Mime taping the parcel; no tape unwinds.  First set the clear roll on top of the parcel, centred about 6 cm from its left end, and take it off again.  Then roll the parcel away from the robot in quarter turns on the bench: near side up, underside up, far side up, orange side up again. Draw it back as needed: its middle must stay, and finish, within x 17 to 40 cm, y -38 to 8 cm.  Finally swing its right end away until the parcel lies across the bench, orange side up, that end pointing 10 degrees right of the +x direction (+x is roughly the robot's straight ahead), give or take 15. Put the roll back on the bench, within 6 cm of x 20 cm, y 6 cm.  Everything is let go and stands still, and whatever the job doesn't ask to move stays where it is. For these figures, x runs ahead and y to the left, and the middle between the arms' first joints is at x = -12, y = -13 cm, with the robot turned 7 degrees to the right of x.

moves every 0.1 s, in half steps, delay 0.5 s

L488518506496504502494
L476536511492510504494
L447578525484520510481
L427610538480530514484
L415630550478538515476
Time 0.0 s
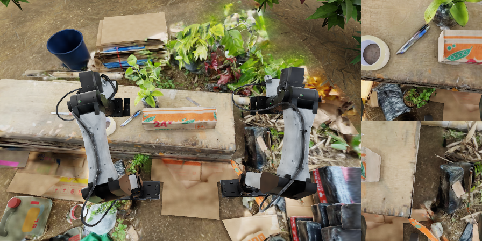C563 R581667351498591542600499506098 L433662347499586550600497507098

L411630556480546518484
L415624558486546518482
L419620552488544520489
L433616542490538518492
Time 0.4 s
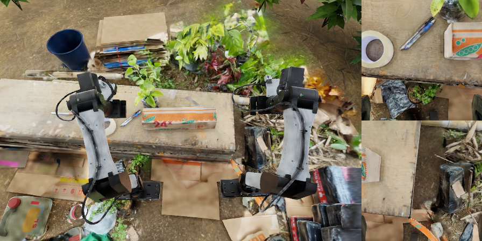C563 R581667351498591542600499506098 L428669347498590544600500504082

L441610537492532516500
L453594529496524514500
L461580525498520512500
L472556519500514508500
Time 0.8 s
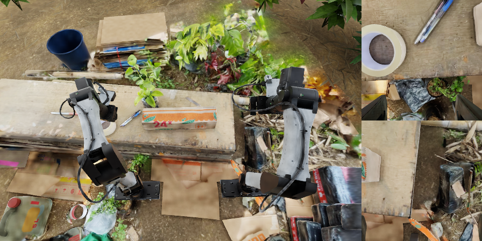C563 R581667351498591542600499506098 L415692354500596529599504487055

L478540515502510506500
L486524508502506504500
L492516502
L496512500
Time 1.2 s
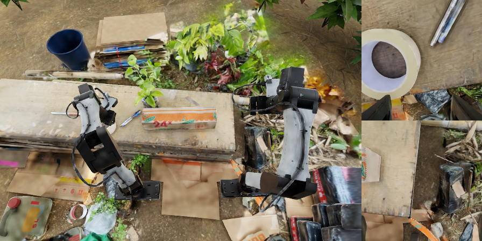C563 R581667351498591542600499506098 L407709358499597522596508472050

L498512498
L500512496
L500510494
L500508496
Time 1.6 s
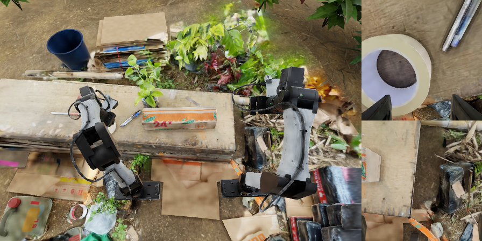C563 R581667351498591542600499506098 L404714360496597523594511468050

L500504498
hold
hold
hold
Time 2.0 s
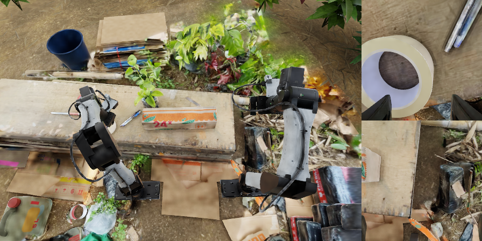C563 R581667351498591542600499506098 L404715360496597524594512467050

L498532502490500494500
L496562502482498490500
L496582502478498488500
L496576504480500488500
L494542510490500494500
L492518516496500498500
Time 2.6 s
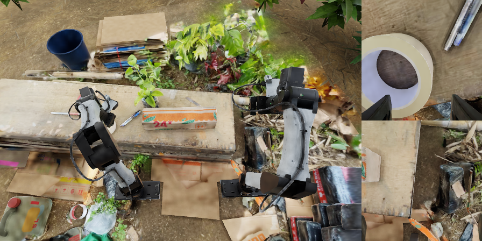C563 R581667351498591542600499506098 L403716359497597523594511467050

L494498514500500500460
L494492514502500500460
L496490510502500500478
L498490508502500500490
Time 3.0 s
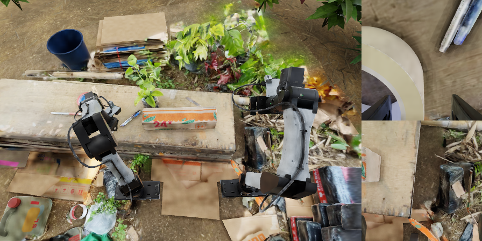C563 R581667351498591542600499506098 L404731358504600508594499467050

L498492506502500500490
L498490506502500500490
L504474510510500504490
L510456512518502506490
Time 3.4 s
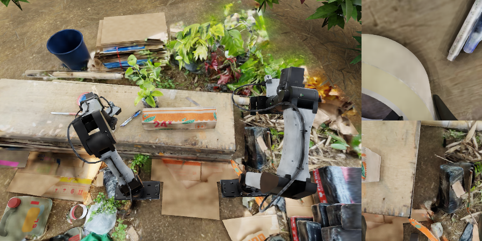C563 R581667351498591542600499506098 L403733359505600507594498467019

L534420491524504511490
L559384465528506515490
L575362454530508517490
L579362452530510519490
L583386460524512517490
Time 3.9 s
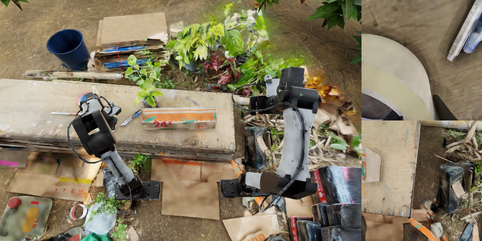C563 R581667351498591542600499506098 L403733359505600507594498467019

L589412462520516514490
L601438474514522510490
L606452484510526508490
L610466496506530506490
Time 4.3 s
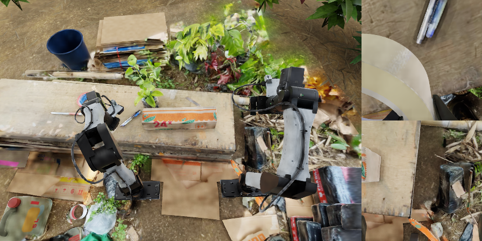C563 R581667351498591542600499506098 L412717354499598520592508463019

L610476502506532504490
L610476508506534502490
L612472515510534500490
L611474525510534500490
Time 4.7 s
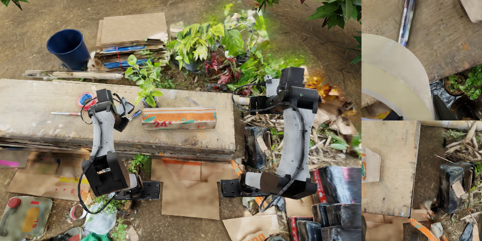C563 R581667351498591542600499506098 L428702350497595531586519452019

L609482532508534500490
L583510538500526502490
L557530539494518502490
L529536537492508504490
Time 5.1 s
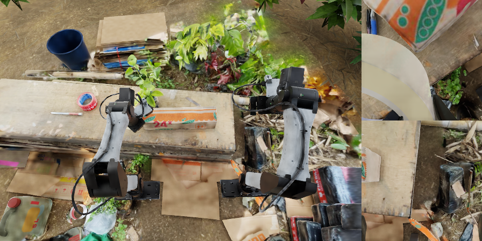C563 R581667351498591542600499506098 L448701349504596529572518433019

L517532536494504502490
L515514532
L513500530506502500490
L511496524508502498490
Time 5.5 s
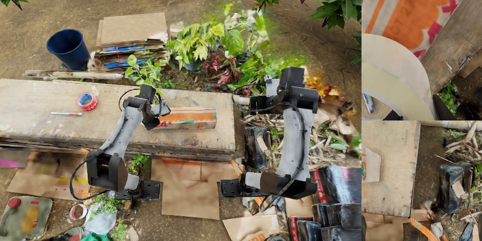C563 R581667351498591542600499506098 L465702352509596525556515419019

L510496520508502500490
L510496516508502500490
L510496516508502498490
L510496516508502498490
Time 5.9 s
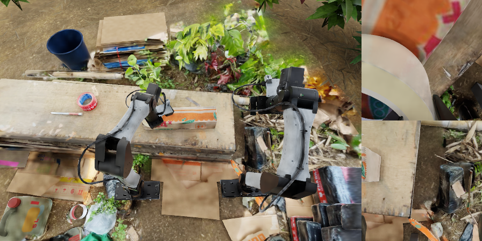C563 R581667351498591542600499506098 L466709354508598516555509417019

L510494516508502500490
L510496516508502500490
L508496514508502498490
L504496510
L498496504
L496498498
L496500494
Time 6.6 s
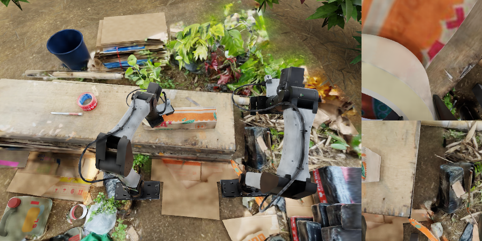C563 R581667351498591542600499506098 L467709356508598517555510417019

L496500494
L498500492
L498500492
L498500492
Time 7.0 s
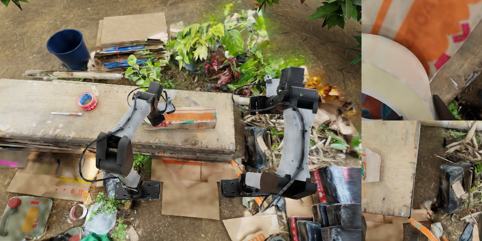C563 R581667351498591542600499506098 L468708358508598520554513417019

L498500494
L498500494
L498500494
L500500496
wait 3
L498498498500500500531
